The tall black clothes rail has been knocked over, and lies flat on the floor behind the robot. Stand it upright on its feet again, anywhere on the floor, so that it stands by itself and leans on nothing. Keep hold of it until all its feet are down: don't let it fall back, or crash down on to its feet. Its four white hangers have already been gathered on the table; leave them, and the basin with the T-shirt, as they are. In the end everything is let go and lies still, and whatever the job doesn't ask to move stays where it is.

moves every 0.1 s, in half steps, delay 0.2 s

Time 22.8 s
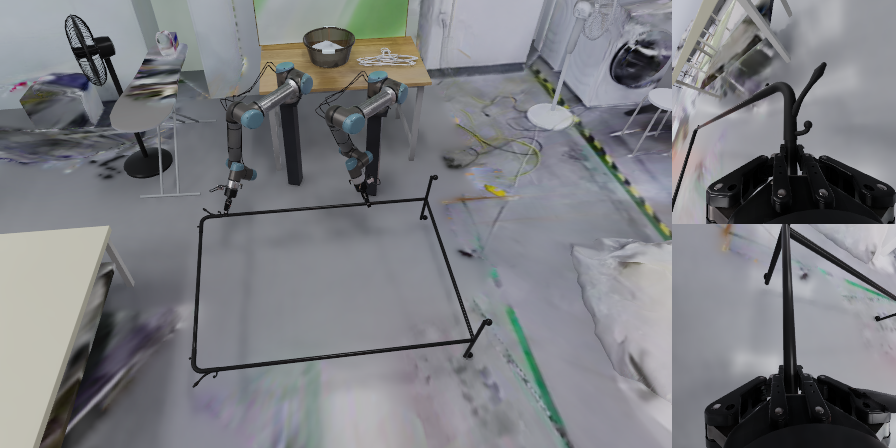C546 R548999771536589473513466407023 L324999744472576441489558581021

R495494494 L498474482
R498496498 L501484488
L501490492
L501492494
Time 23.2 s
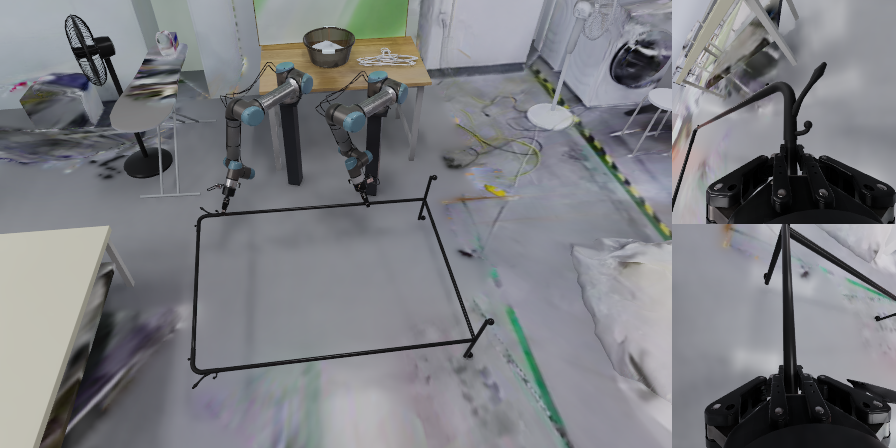C546 R546999769535590473515466407023 L323992738472575441486558580021

L501494494
L502494496
L502496496
hold
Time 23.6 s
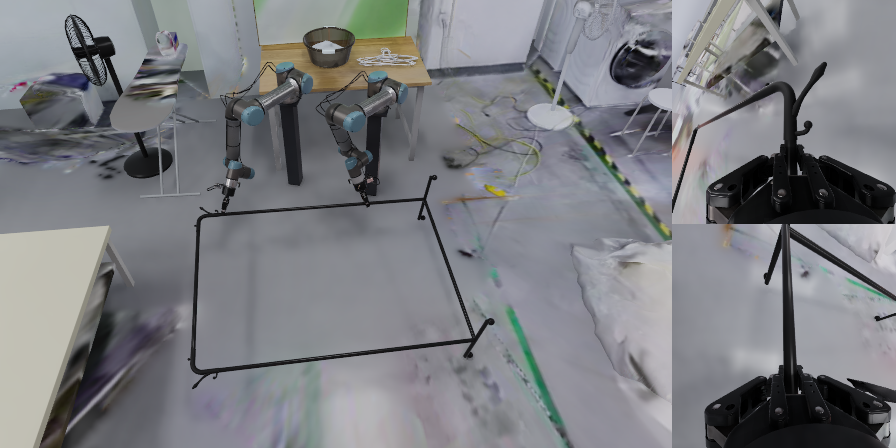C546 R546999769534590473515466407023 L323991738472575440486558580021

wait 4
R500500500 L500500500
R498500498 L500498498
R496498496 L497488492500500502490
R493496495500498502490 L496480486
R489490489498498504490 L493460475498498504490
R484486486499496506490 L492446463499498506490
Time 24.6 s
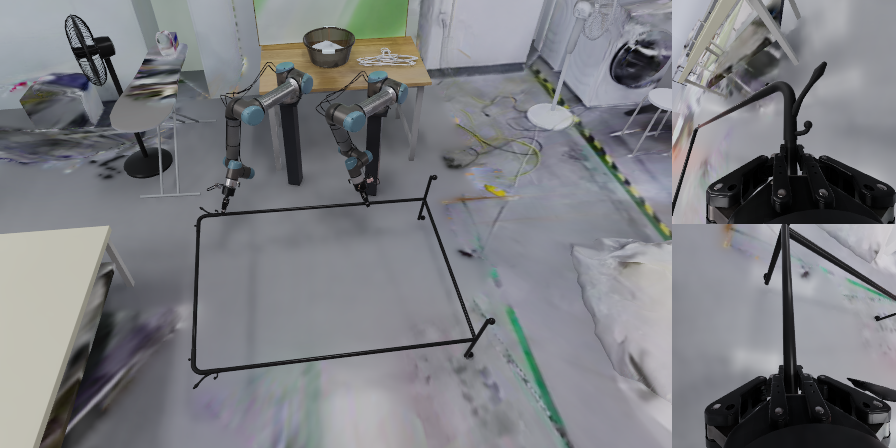C546 R546999769535590473515466407023 L323991737472575440485558580021

R480480480499496508490 L490422447499496508490
R475474477497494510490 L491404435499494510490
R471468471497492512490 L491378418497494512490
R468462467496490515490 L492356406498492514490
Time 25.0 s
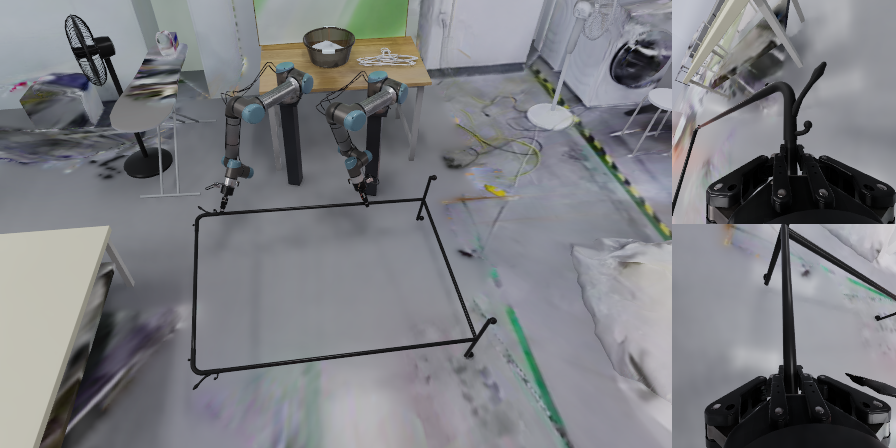C546 R545999768534590473516466407023 L323986734472574439484559579021

R466456463496490517490 L496334394496490517490
R463454460494488517490 L500318387496490517490
R465450460494488519490 L507306383496488519490
R465450458494488519490 L513298380494488519490
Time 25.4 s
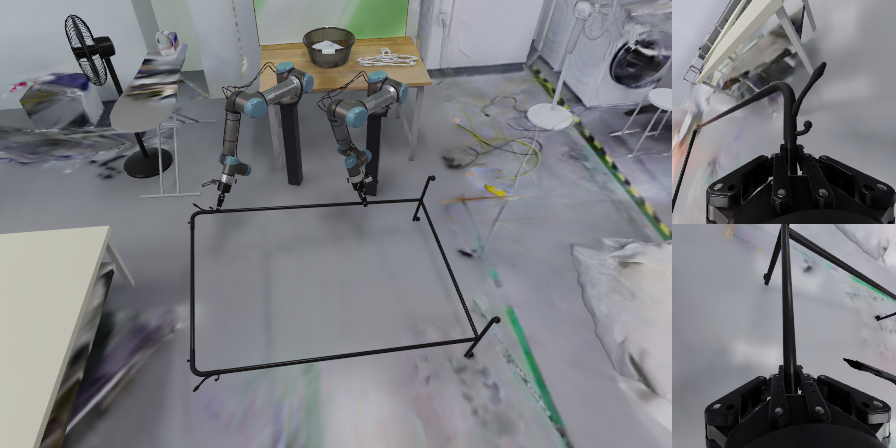C546 R541999764529592473522466409023 L322968722469572438478558578021

R467448457494488521490 L519294381494488521490
R469448459494488521490 L525292383494488521490
R471448459494488521490 L534290388494488521490
R474448461492488521490 L540288391494488521490
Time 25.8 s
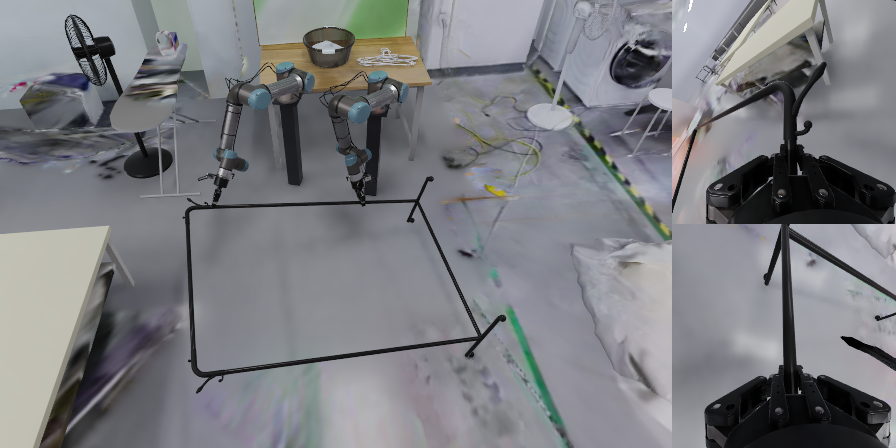C546 R537993760524593472529466411023 L323945708467568435469558576021

R476450462492488521490 L547288396492488521490
R478450464492488521490 L553288400492488521490
R480450464492488521490 L562288405492488521490
R482450466492488521490 L566288408492490521490
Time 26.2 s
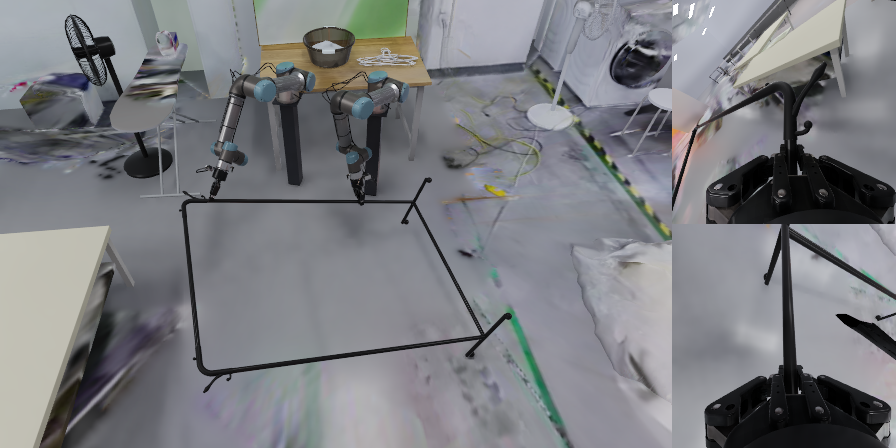C546 R534987755517594471536466413023 L328920694465564431461557572021

R484450468490488521490 L575288413492490521490
R486452467490488521490 L580290419492490521490
R489452469490488521490 L588292424490488521490
R491454471490488523490 L593292428490488521490
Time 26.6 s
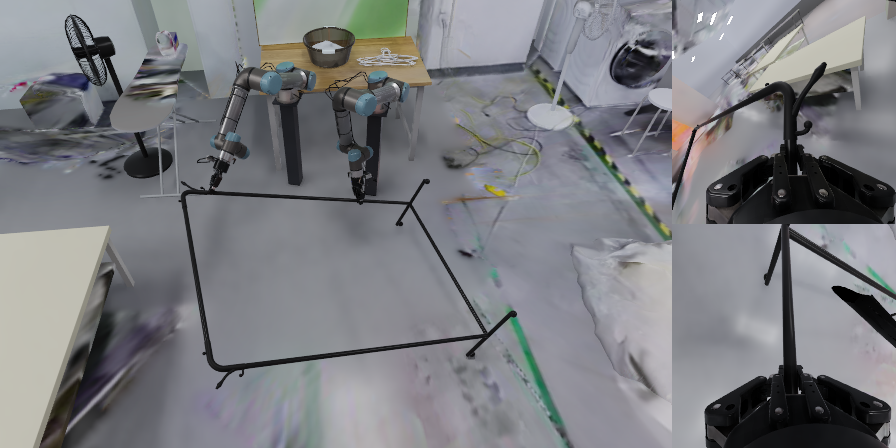C546 R532981751511594468543467416023 L335895683463558427453555568021

R493454473490488523490 L600294435490488521490
R493456473490488523490 L606296440490488521490
R495456474490490523490 L611298446490490521490
R497458476488490521490 L615300451490490521490
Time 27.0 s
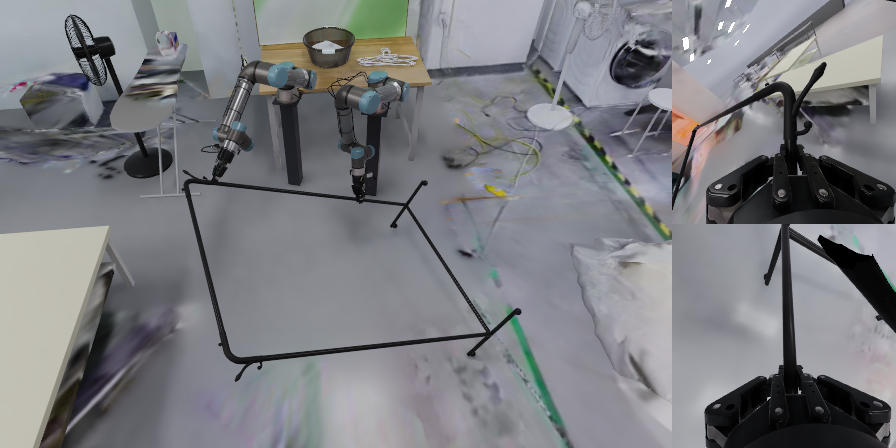C546 R531977748505594466549468419023 L345873675462553424445554564021

R500460478488490521490 L622304457490490521490
R500460480488488521490 L627308462490490521490
R502462482488488521490 L631310470488488521490
R502464482488488521490 L636314475488488523490
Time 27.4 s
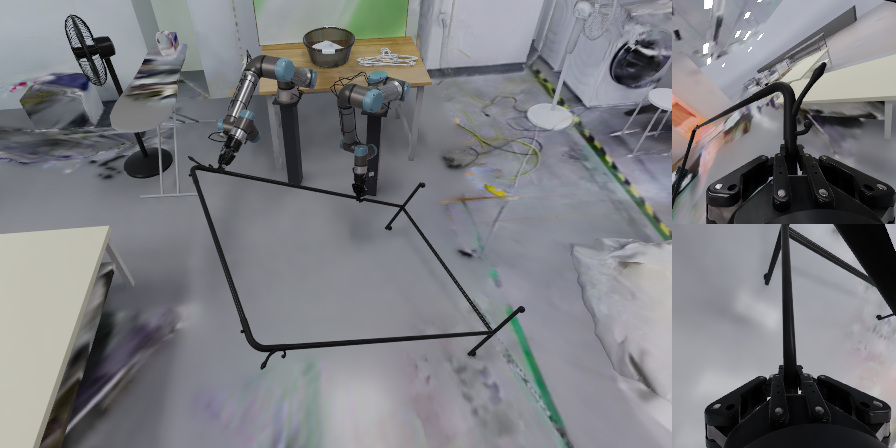C546 R531971745497592461556469423023 L360846668461545420437551559021

R502466484488488523490 L641318481488488523490
R502466484488488523490 L645320486488488523490
R504468485486488524490 L650326492488490521490
R505470487486488524490 L655330497488490521490
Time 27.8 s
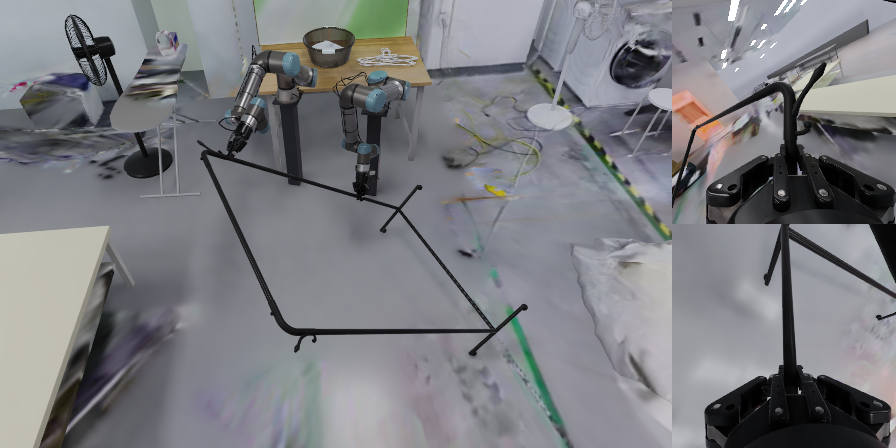C546 R531968743492590457562471427023 L374827664462539416431548554021

R505474489486488522490 L657336505488490521490
R505476489486488522490 L662340510488488521490
R505478491486488522490 L665346516486488522490
R503480492486488522490 L667352522486488522490
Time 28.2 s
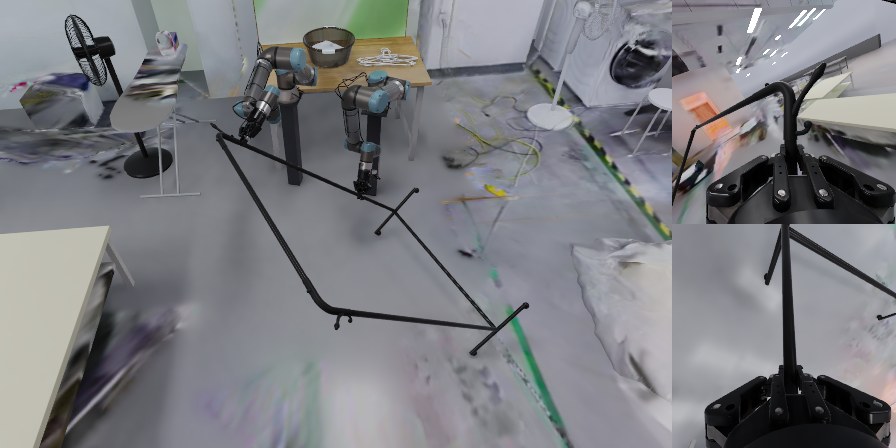C546 R532964742485586451569474432023 L395803663462530412423543548021

R503482494486488524490 L672358527486488522490
R501484494484488524490 L673362533486488522490
R502488496484488524490 L675368539486488522490
R500490496484488524490 L678374545486486522490
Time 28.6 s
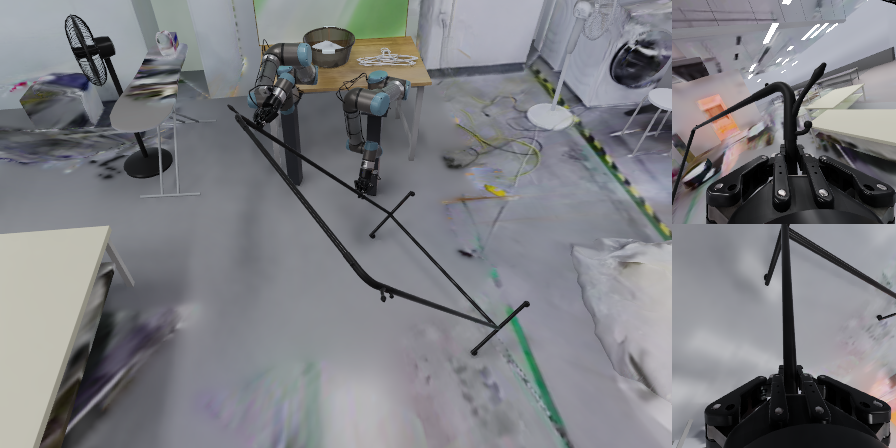C546 R532961740480582446574476438023 L415784666465521409417539541021

R498494496484486522490 L679382553484486524490
R496496496484486522490 L681388557484486524490
R494498497484486522490 L680396565484486524490
R492502497482486522490 L681402571484486522490
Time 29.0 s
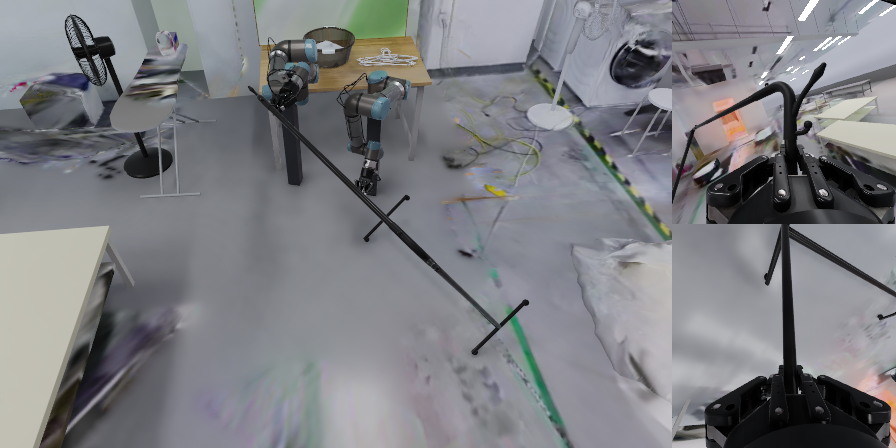C546 R533960740476576439580480443023 L436768671468512406412533534021

R487504495482486522490 L680412579484484522490
R485508496483484524490 L680418583482484522490
R481512494481484524490 L677428591482484522490
R477514494481484524490 L676438598482484522490
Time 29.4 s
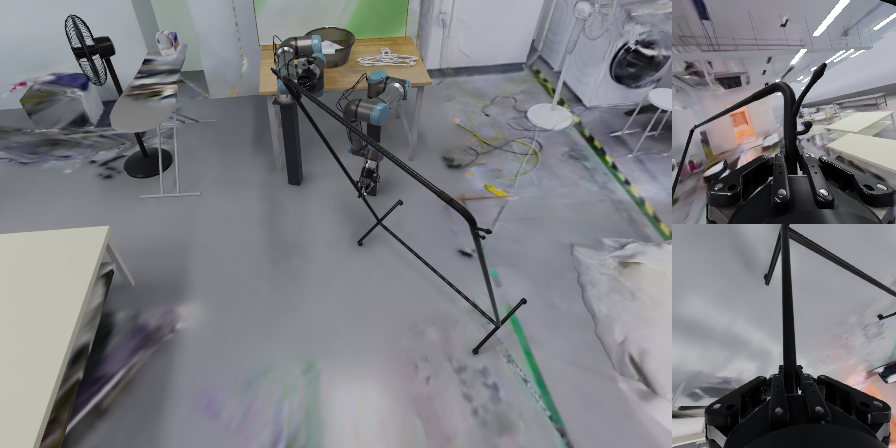C546 R532960739473569433585483450023 L458755679473503404407527526021

R473520493480484522490 L670450604480482522490
R471522493480482522490 L665460607480482522490
R465526492480482522490 L653472610480482522490
R463528490482482520490 L645480611482482522490
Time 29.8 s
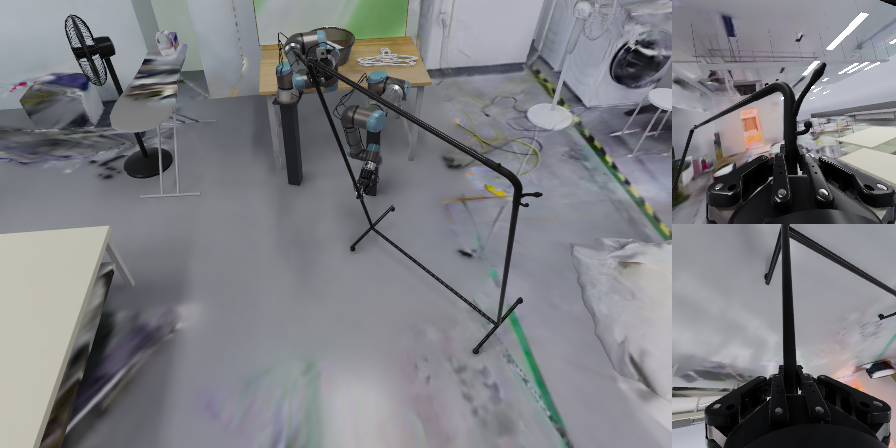C546 R529961738472560425590488457023 L479746691480492402404520518021

R458530488482484520490 L631492608484482520490
R457532489484484518490 L618500606484484520490
R457532489484486516490 L601508598486484518490
R457532489485486514490 L588514591486484516490
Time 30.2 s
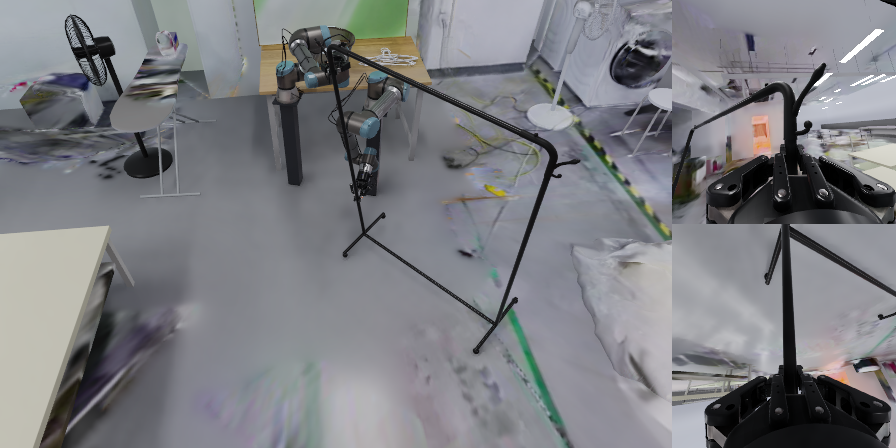C546 R525963736473551418593493465023 L496742705489482402401513509021

R458530488487488513490 L573518579487486513490
R463530490489490511490 L562520570489488513490
R467528494491492509490 L548522557491490511490
R469526495493494507490 L539522546495492509490
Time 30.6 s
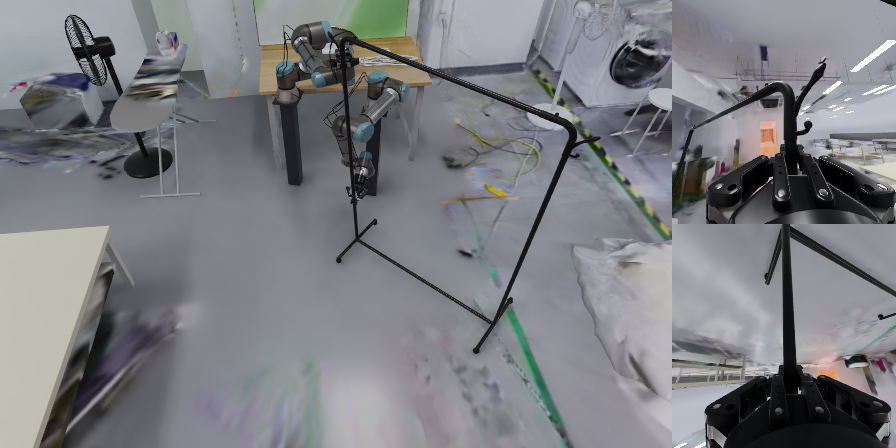C546 R521966733476543413596496472023 L507741717496475403400507502021

R476522499496496504490 L530522535497494508490
R480520500498496504490 L525520525499494506490
R484518504 L518518516498496504490
R487516505 L513516509
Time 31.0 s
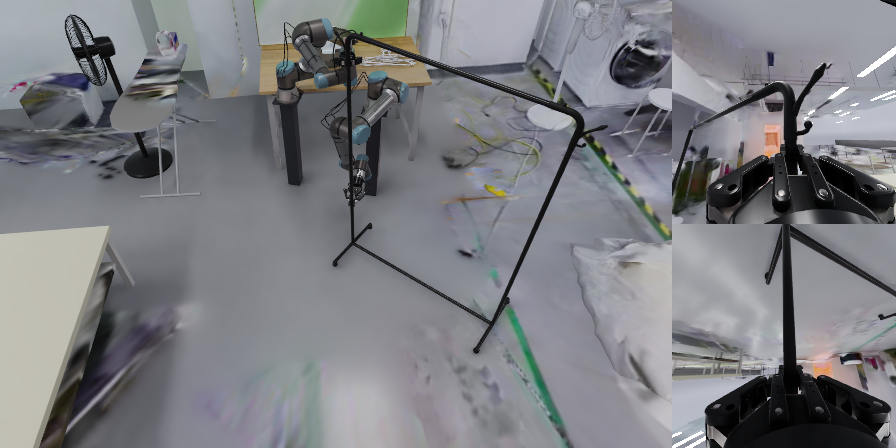C546 R518967731478539411597499475023 L511742723500471404400504499021

R489514505 L510516503
R491512507 L508514499
R491512507 L508514495
R493512509 L506514495
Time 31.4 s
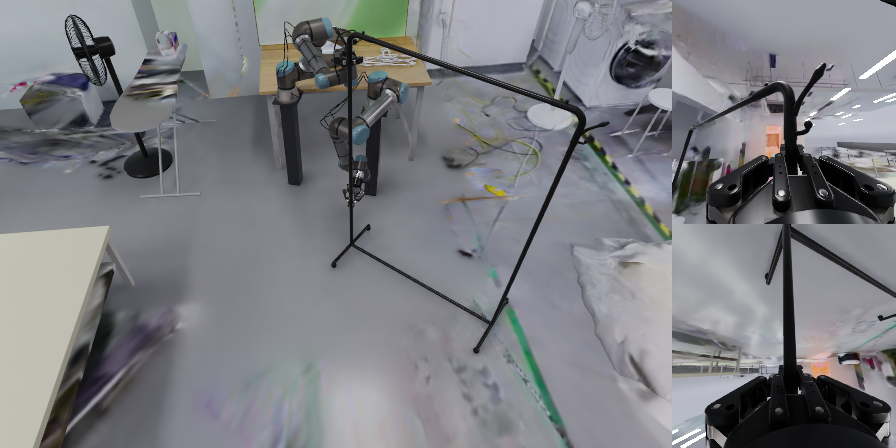C546 R517968731479538410597500477023 L512743726501470405400503498021

R493510509 L505514493
R493510509 L505514493
R493510509 L505514493
R493510509 L505514493
R493510509 L505514493
R493510509 L505514493
R493510509 L505514493
R493510509 L505514493
R493510509 L505514493
R493512509 L506514497
R493514511500502500490 L506516501
R495518513 L510518515
R498522516498502500490 L511522527500498502490
R500524518496502498490 L512524539498498502490
R502526520 L511526549
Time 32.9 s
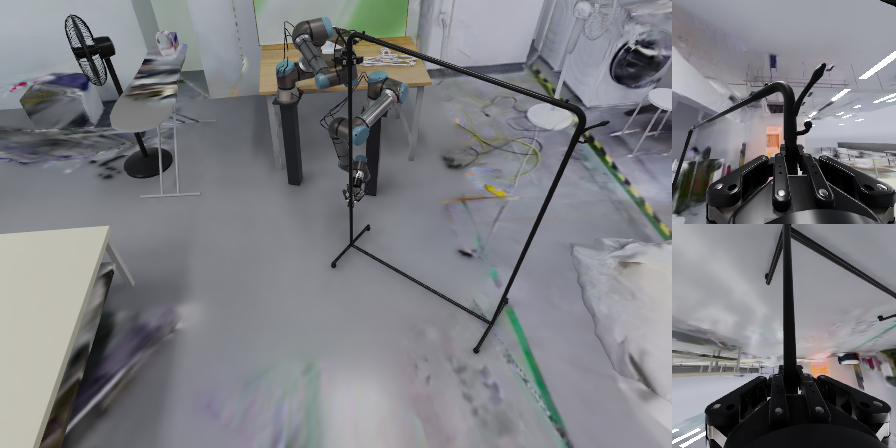C546 R517968731479537410597500477023 L513743727502470405400503497021

R504526520 L511526549496500502490
R504526518496502498490 L509524549
R504522516 L509520541
R503518512 L506516534
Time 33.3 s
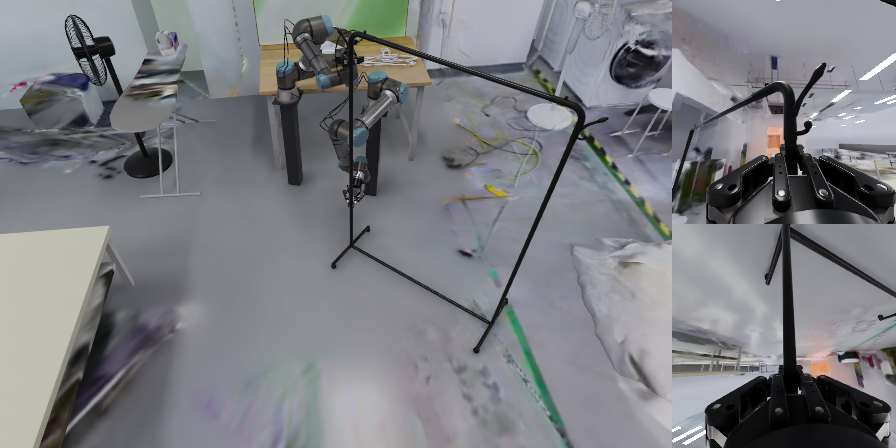C546 R517970733479536409597499477023 L514745732502469405400502497021

R503514510 L503512524
R503510506 L500508516
R502506504 L499506508
R502504504 L496504504
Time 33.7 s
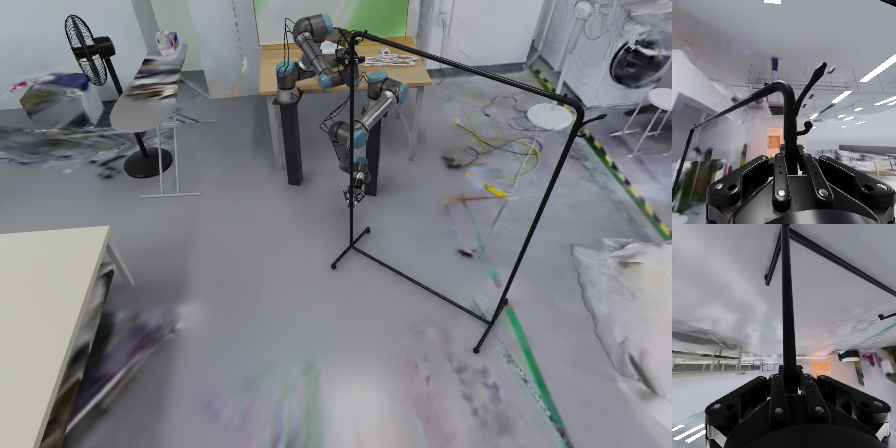C546 R518973734478535409597499476023 L515747737503468405400502497021

R502504502 L496502502
L496502500
L496500498
L496500498
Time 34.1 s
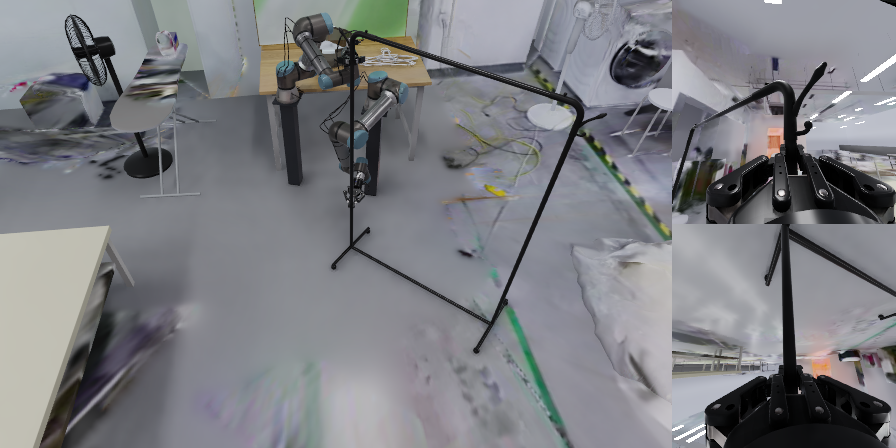C546 R518973735478535409597498476023 L516748738503468405400501496021

L496500498
L496500498
L496500498
L496500498
L496500498
L496500498
L496500498
R502502502500500500522 L496502498
R502502502500500500522 L498502500
R502502502500500500540
R502502502500500500540 L498504500
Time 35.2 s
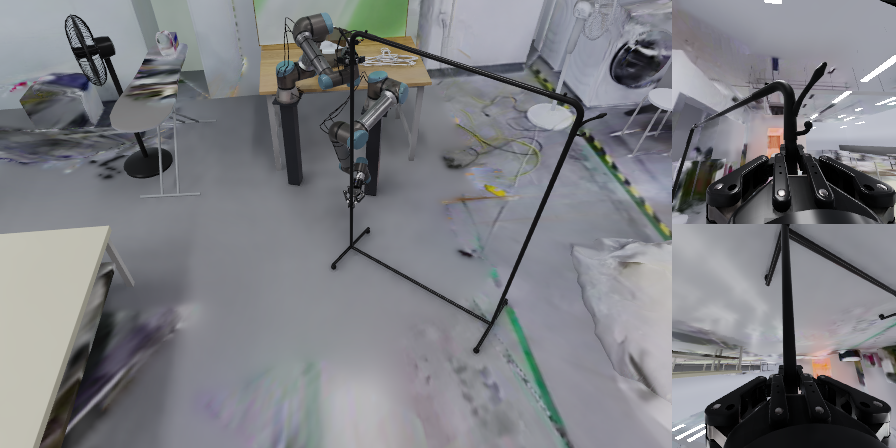C546 R518973735478535409597499476023 L516748738503468405400501497021

R503500506500500500540 L500504500498500500514
R503496508498500500540 L502502500498500500509
R507488527498500500532 L502502500498500500540
R511480547500500500525 L502502500498500500540
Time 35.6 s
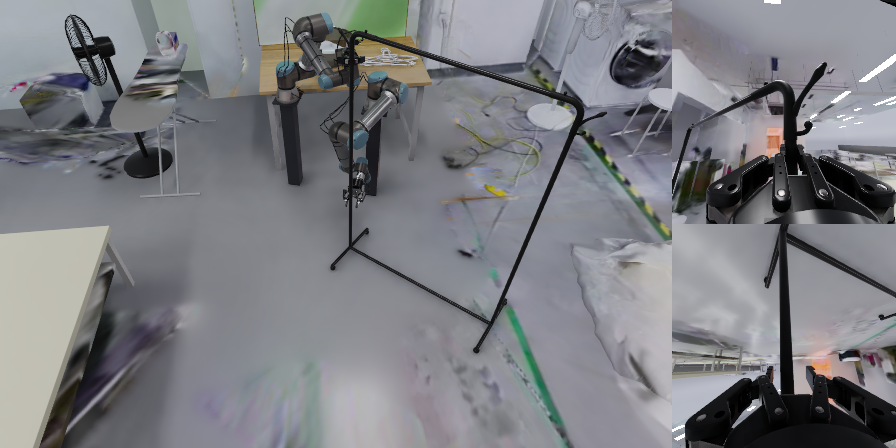C546 R518974735478535409597498476059 L515748738502468405400501497021

R516470573500500500522 L503506506500500500540
R522462594500500500510 L503514512502500500540
R525458604 L503524542502500500540
R526458608 L500534570502500500532
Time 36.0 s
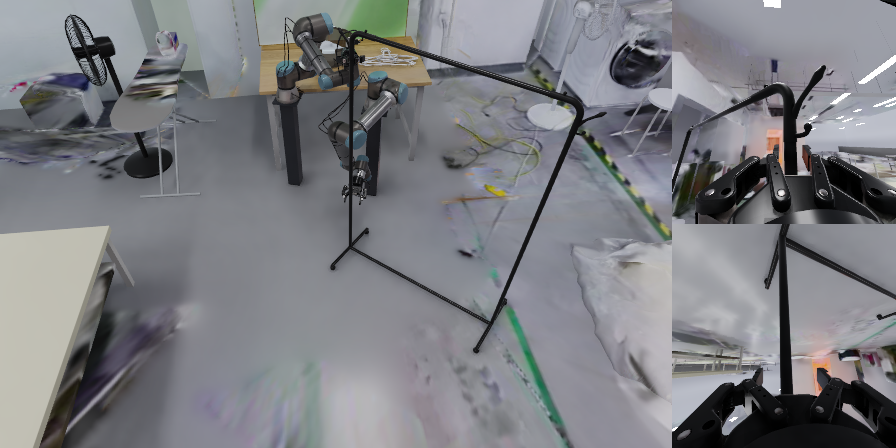C546 R519972740478535409597498476087 L515747739502466406400502497048

R522464588 L497538603500500500525
R518472569 L497544623500500500518
R511482543 L496540611500500500509
R507488525 L496534593
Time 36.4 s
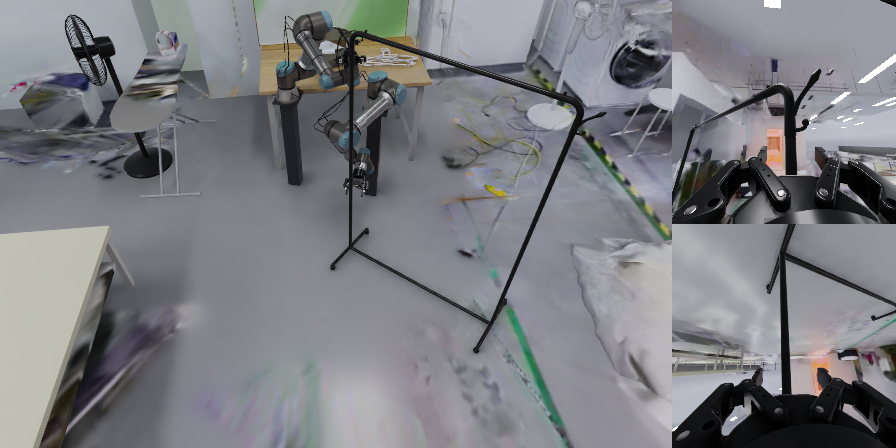C546 R522967752478535409597498476088 L516751746502467406400502497081

R503494512 L497522563
R501496506 L498514538
L498508520
L499504510
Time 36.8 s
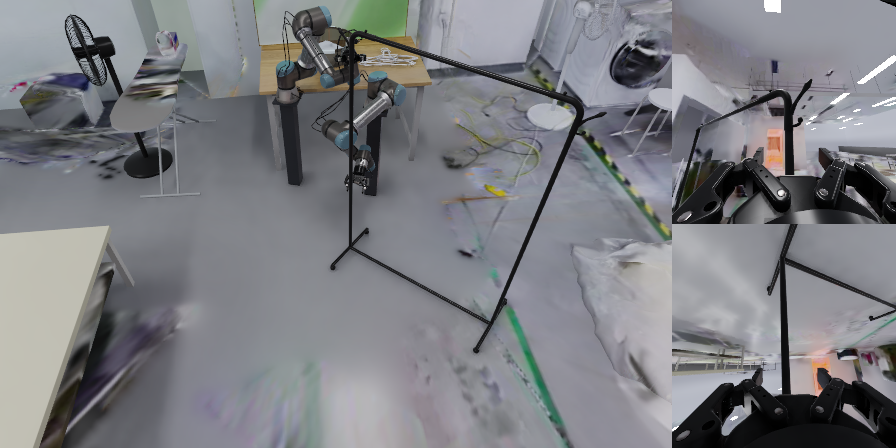C546 R523966756478535409597498476088 L515755758502466406400502497087

L498502504
hold
hold
hold
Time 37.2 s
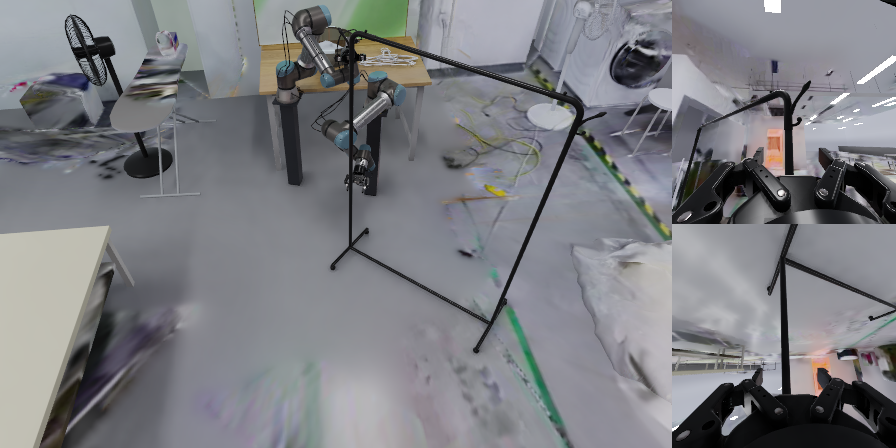C546 R523965756478535409597498476088 L515755760502466406400502497087

hold
hold
hold
hold
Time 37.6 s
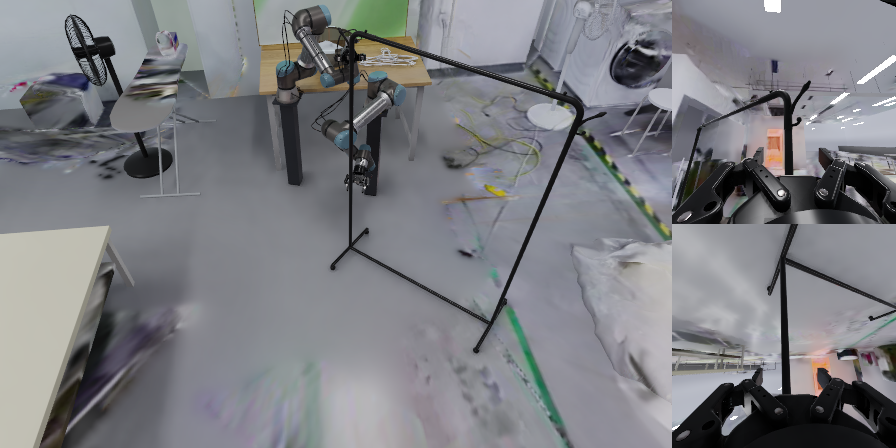C546 R523965756478535409597498476088 L515756760502467406400502497087

hold
hold
hold
hold
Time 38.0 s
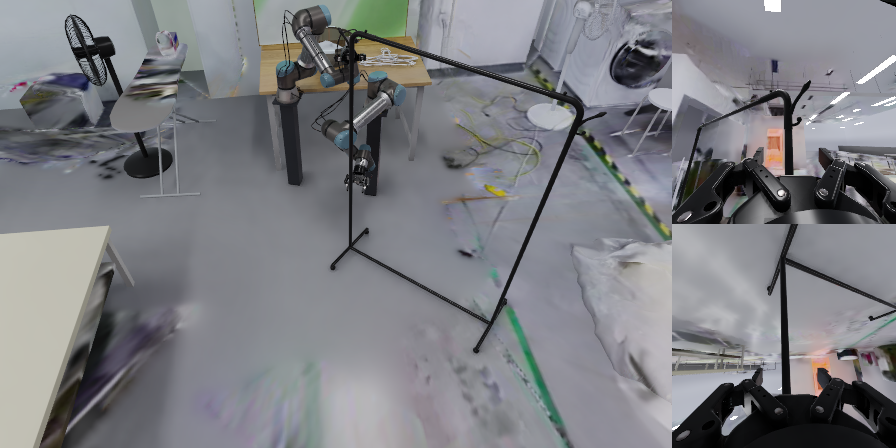C546 R523965756478535409597498476088 L515755760502467406400502497087

hold
hold
hold
hold
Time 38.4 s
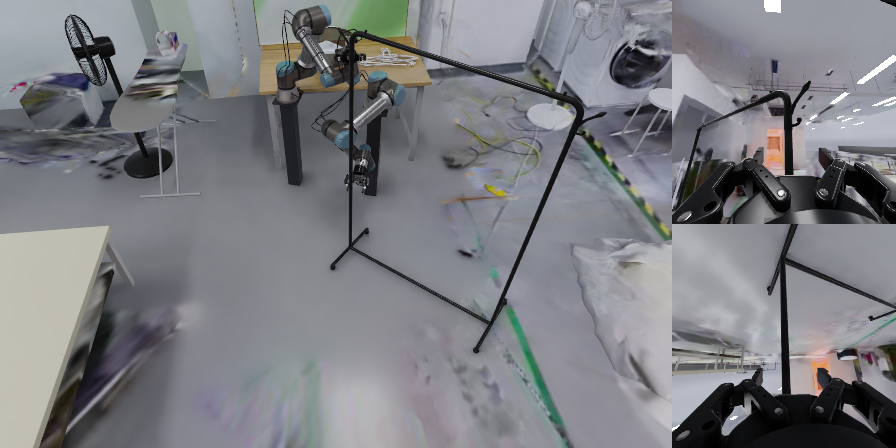C546 R523965756478535409597498476088 L515755760502467406400502497087

done
